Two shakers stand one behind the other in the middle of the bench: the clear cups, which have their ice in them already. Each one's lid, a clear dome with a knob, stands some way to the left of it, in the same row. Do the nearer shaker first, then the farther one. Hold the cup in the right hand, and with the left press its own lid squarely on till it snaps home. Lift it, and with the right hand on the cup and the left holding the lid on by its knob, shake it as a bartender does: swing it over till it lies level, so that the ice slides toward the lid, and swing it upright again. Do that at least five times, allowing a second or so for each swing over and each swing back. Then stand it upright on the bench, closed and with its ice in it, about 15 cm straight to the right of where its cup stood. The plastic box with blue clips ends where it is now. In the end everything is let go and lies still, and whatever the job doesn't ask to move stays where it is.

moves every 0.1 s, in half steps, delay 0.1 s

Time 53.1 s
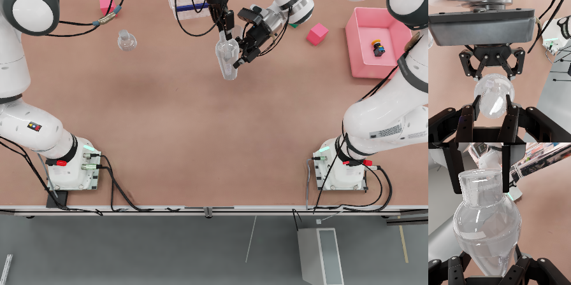C571 R513708403429534438452541577071e619604378 L512685412522591465545459420044e397610371

R448504544535502528490 L479516518535494523490
R450502546532502528490 L477516520532494522490
R451502547532502528490 L477518522534492521490
R456498538525502523490 L479516518526492518490
R458494534521502521490e488512513 L479514518523492515490
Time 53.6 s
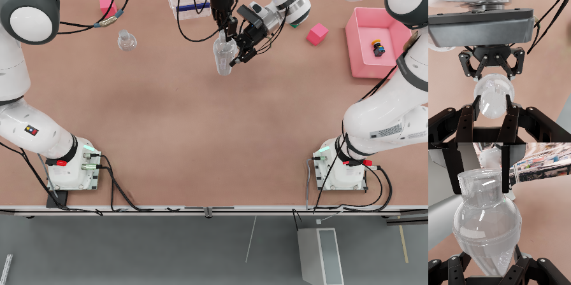C571 R510710408426536444448521582071e619605379 L511685413511598483548480415044e400608365

R458492534520502520490 L479512518522494513490
R459492535521502521490 L480512520523494515490
R459492535521502521490 L480512520523494515490
R461492534521502521490 L480512520523494515490
R461490531520502520490 L479512518519494513490
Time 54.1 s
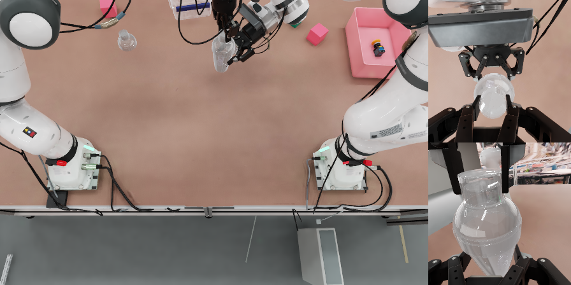C571 R508711412423537447447509584071e618606380 L510685414505600494549492413044e402607362

R463490524514502517490 L480512517516494510490
R464488520509502513490 L480510517511492506490
R467488517506502513490 L480510517508492506490
R467486517505502512490 L480510517507492505490
R469488516505502512490 L480510517507494505490
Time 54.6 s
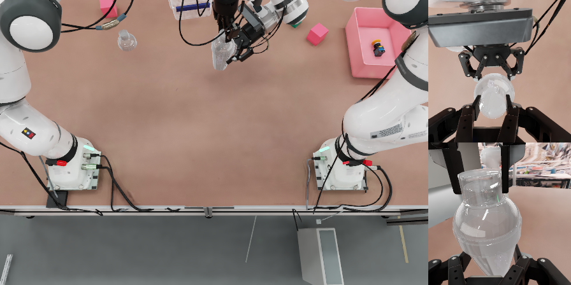C571 R507711413422537449446504584071e618606380 L510686414502600498549497413044e402607361

R469488516505502512490 L480510517507494505490
R472488513503502510490 L483510514505494503490
R478488511504500507490 L486512512505494503490
R485490507 L492514509504494502490
R490492506 L494514508504494502490
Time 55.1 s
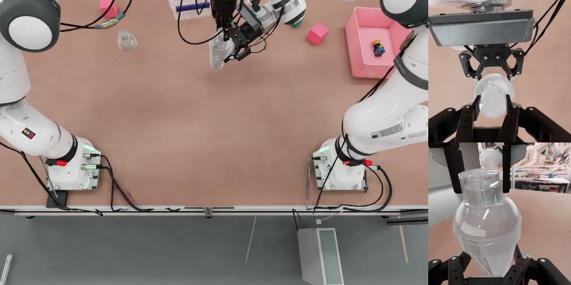C571 R504710414421534450447501585071e617607381 L508685415501600499549499413044e402606361

R493492504 L495514507503494500490
R491492502 L497514505503494500490
R491492502 L497514505503494500490
R502490487486500493490 L498514501488494492490
R511490472472500482490 L499512498474494482490
R520486459459500474490 L502510496459494474490
R529484451453500469490 L505508493451494468490
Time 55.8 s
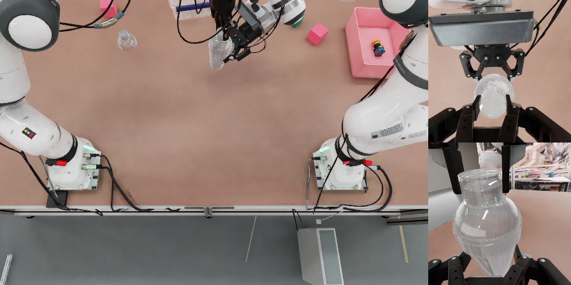C571 R504710412421532447448511585071e617607382 L508685415505599491550490414044e400606362

R536480450452498465490 L511510491449494468490
R545480448452496462490 L516512488447496466490
R551478449451496461490 L520512486447496466490
R551474449452496459490 L521510485444498466490
R549468450452496459490 L521506485444500466490
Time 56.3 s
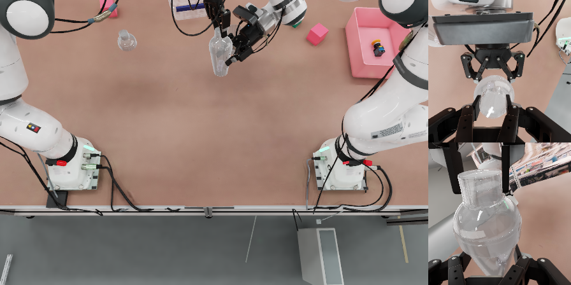C571 R508707404427526437452545575071e617607381 L507684415524590463547456423044e395609370

R551462451454496458490 L521502485444500466490
R550456457452496457490 L522500486444500466490
R550454460452496457490 L524498488446500465490
R547450462452496457490 L524498488446502465490
R545450467452496457490 L524500488446502465490
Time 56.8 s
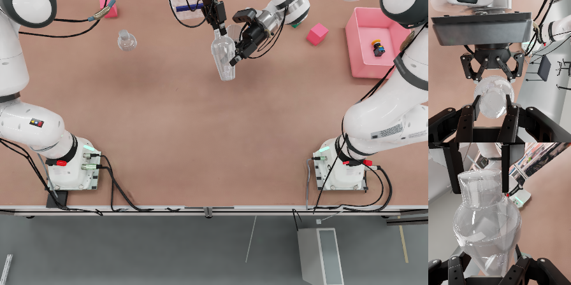C571 R512701397432519429460572557071e618607381 L507683413539570440537428441044e391614378

R542448469452498457490 L524500488446502465490
R540446473454498455490 L522500489447502466490
R537444479455498457490 L522498489447502466490
R534442481454500458490 L521496490447502466490
R529440488454500458490 L519496492447502466490
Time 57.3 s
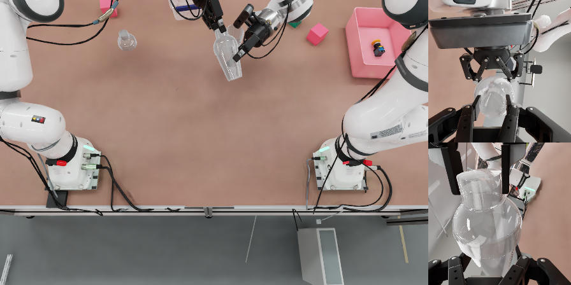C571 R516691391438508422478594527071e618605379 L509681412551535421519407470044e387627389

R525438492452502459490 L516496494447502466490
R518438500452504459490 L513496497447500466490
R515438503452504459490 L511496498447500466490
R512440508454504458490 L511496501447500466490
R509440511455504460490 L511496501449500465490
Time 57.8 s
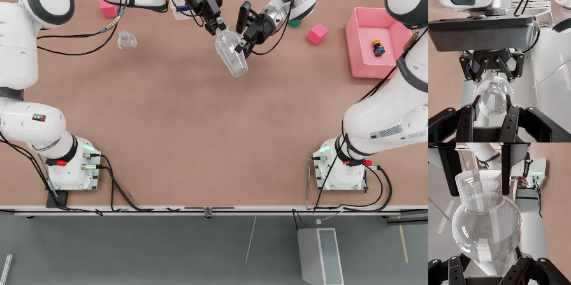C571 R518679388440495420498600496071e619604378 L509678412554498416499400501044e386642397

R506442516455504460490 L510496502450500466490
R504444520455504460490 L510498502449500468490
R508480512485504479490 L510504499477500485490
R512514505511504498490 L511512498507500505490
R514540501533504511490 L512514495533500519490
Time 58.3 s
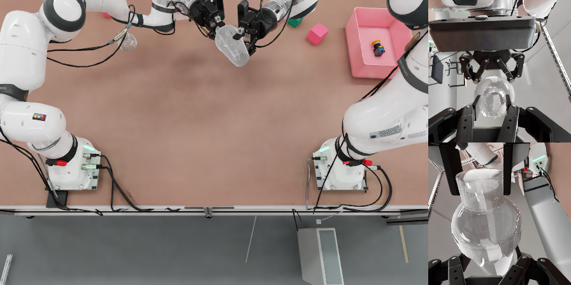C571 R517671390439487422512596475071e620604377 L509677412551470420483405525044e386653400

R514556498547504521490 L512516492549500529490
R513572497555504524490 L512522490555500537490
R511580498559504523490 L511528488559500541490
R508584501559502523490 L510532487559498541490
R507586502559502523490 L508536485556498541490
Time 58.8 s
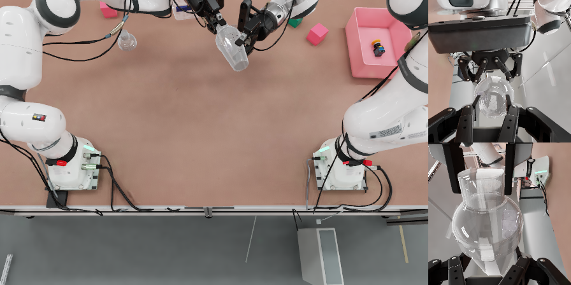C571 R518679390439496421493600501070e620604377 L510677414553501415498400498044e387643397

R504584507558502521490 L505538485556498541490
R501584510558502521490 L504538486556498541490
R499580517558502521490 L502538487555498540490
R497578521556502523490 L501538489555496540490
R494574526555502521490 L501536492554496541490
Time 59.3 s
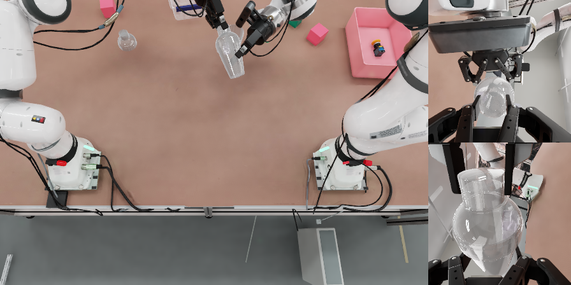C571 R517689391437509423476592530070e619604377 L510679413550535421515406469044e389630391

R492570531554500523490 L499536493554496541490
R490566535554500523490 L496536495552494539490
R489562539554500523490 L495534497552494539490
R484558543554500523490 L493534498551494538490
R482554544554500523490 L492532499551494538490
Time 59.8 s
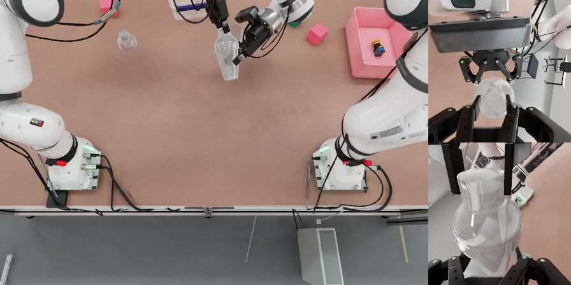C571 R514700397432521430460569560070e618604378 L511681414538570440533429438044e393617380

R481548548552500524490 L490530501551494538490
R478542551552500524490 L487528503551492538490
R475534553551502525490 L485526505551492535490
R472530556549502526490 L482524507551492535490
R469522559549504526490 L481522508550492534490
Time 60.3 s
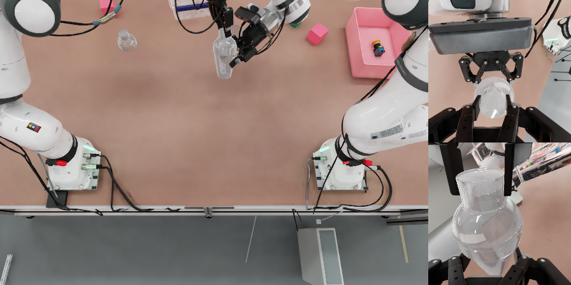C571 R510707404428531438449538578070e617605379 L511683414522592466544460420044e398610369

R469518559548504528490 L479520510550492534490
R468512561548504528490 L481518511550492534490
R468508561548502528490 L481518511550492534490
R488502532518502508490 L485516507520492514490
R506498500489502491490 L487514500492492497490
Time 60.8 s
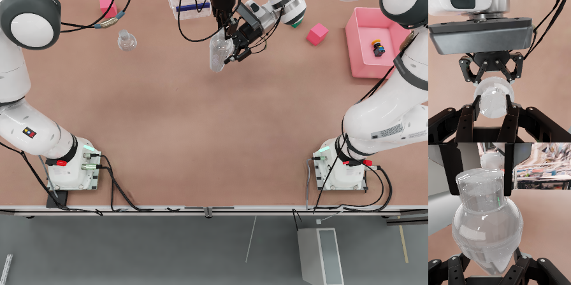C571 R504709412422534447445504584070e617607380 L510684415504600495549494413044e401607363

R520494480466504476490 L487512500469492482490
R528490468454504468490 L492512497457494474490
R537486460449502465490 L496512493450496469490
R546484455449500462490 L502512487447496469490
R553482454448498461490 L508514485447496469490
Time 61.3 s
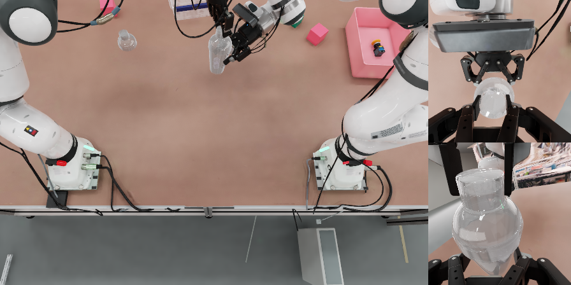C571 R505707407424530442449527581070e617607381 L508683416516596476549472417044e398607365

R556478455449498459490 L511514482447498469490
R554472456449496459490 L513510481447500469490
R554466459451498458490 L513508481446502470490
R554460462451498458490 L513504481447502469490
R554456464451498455490 L516502481446504468490
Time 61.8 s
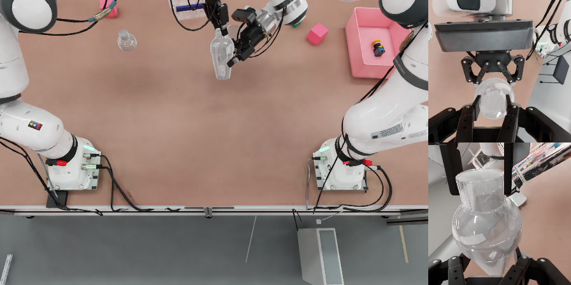C571 R510703398431522431456563564070e617607381 L508683414535577447541437434043e393612375

R554452467451498455490 L517500483446504468490
R551450470451498455490 L517500483447504466490
R549448474451498455490 L515500484447504466490
R546446477451498455490 L515500484447504466490
R543444482452500457490 L515500484447504466490
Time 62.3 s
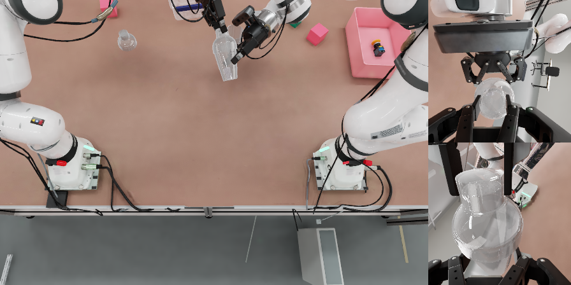C571 R514694392436512424470587539070e618605379 L509681413549549427526413459043e389622385

R539444487452500457490 L514498485449504465490
R535442491452502457490 L511498488449504465490
R529440497451502458490 L508496491449504465490
R524438503451504458490 L506496492449504465490
R519438507452504459490 L505496493450504466490
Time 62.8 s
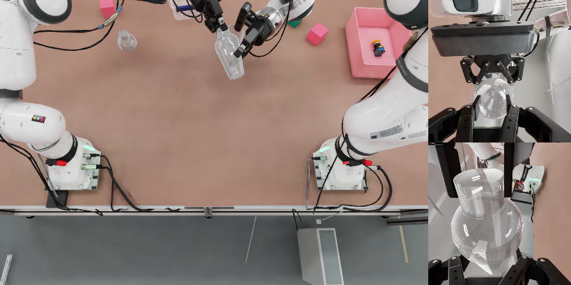C571 R517684388440501420490599509070e619604378 L510680412555513417507401489043e387635394

R519456510465504469490 L503500495464504476490
R516462513470504471490 L503500495468504478490
R515464514471504472490 L503500495469504479490
R513464515472504474490 L502498493472502479490
R515474514480504477490 L502500493479502484490
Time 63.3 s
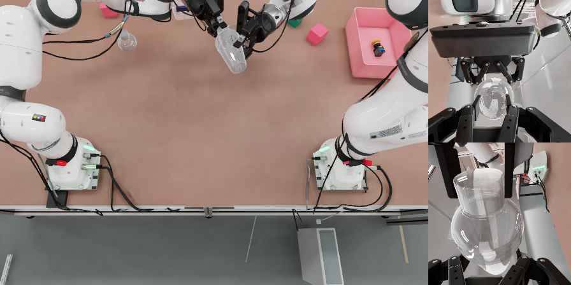C571 R517677388440493420502599489070e619604378 L510678413554488417494401510043e387646398

R513480515485504479490 L500502494483502486490
R513480515486504480490 L500502494484502487490
R510480515485504479490 L500502494481502487490
R510480515485504479490 L500502494481502487490
R510482515483504477490 L499504493481502487490
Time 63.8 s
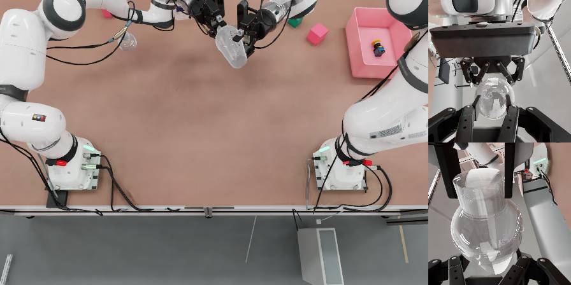C571 R517672389440488421511597476070e619604377 L510677413553473419485404522043e387653400

R512486514486504480490 L502506493484502487490
R513492512491504484490 L502506493489502491490
R515498511497504487490 L502508493493502495490
R515500511498504489490 L501506492
R515500511499504490490 L501506492
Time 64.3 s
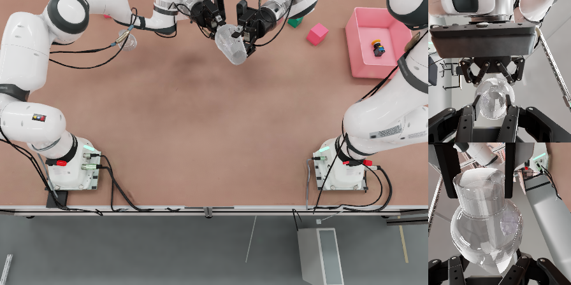C571 R516670390439485422515594471070e620604377 L510677413551466421481406529043e387657401

R515502511499504490490 L501506492
R513502510499504490490 L501506492
R513502510499504490490 L501506492
R513502510499504490490 L501506492
R518520506514504498490 L502510490514502507490
R520536502529504509490 L504514489527502516490
R520554499543504516490 L502518487541502526490
R523570496552504521490 L504524483553502534490
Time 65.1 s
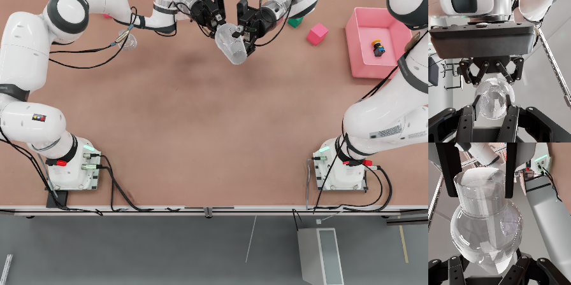C571 R517671390439487422510597476070e620604377 L510676414552471420483404523043e387654400

R520580499558504524490 L504528483558502540490
R517584498559504523490 L503532482558502543490
R514586501559502523490 L502536480558500543490
R511588506558502521490 L499538480556500541490
R508586512558502521490 L497540481556500541490
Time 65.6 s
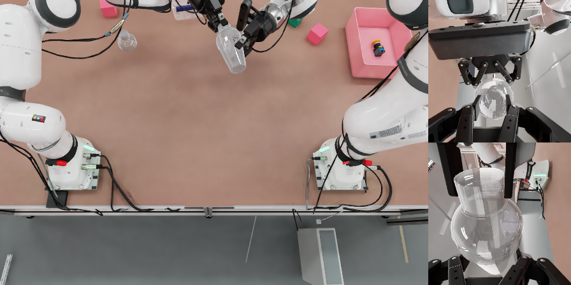C571 R517680389439498421491599504070e619604377 L511677414554504416499400494043e388641396

R506584516558504521490 L494540484555500542490
R503582521556504523490 L494540487555498542490
R501578526555504521490 L495538488555498542490
R499574533555502521490 L492538491554496541490
R497572537555502521490 L491538492554496541490
